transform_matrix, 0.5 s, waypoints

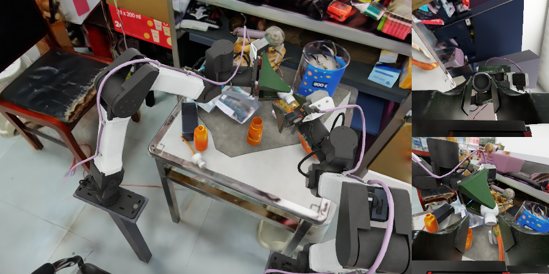R 342 -96 238, 61 76 22, 74 -65 19, 60. L 372 -83 242, 26 -97 4, -30 -5 95, 37. Camera -251 -122 854, 53 23 -81, 39 -92 0
right matrix: -0.285 0.741 0.608 0.342 -0.051 -0.646 0.762 -0.096 0.957 0.186 0.222 0.238; gripper: 0.060
left matrix: 0.918 -0.300 0.260 0.372 0.258 -0.045 -0.965 -0.083 0.301 0.953 0.036 0.242; gripper: 0.037

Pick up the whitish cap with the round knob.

right matrix: -0.293 0.721 0.628 0.353 -0.028 -0.663 0.748 -0.094 0.956 0.202 0.215 0.244; gripper: 0.049
left matrix: 0.928 -0.298 0.224 0.368 0.223 -0.038 -0.974 -0.085 0.299 0.954 0.031 0.241; gripper: 0.000
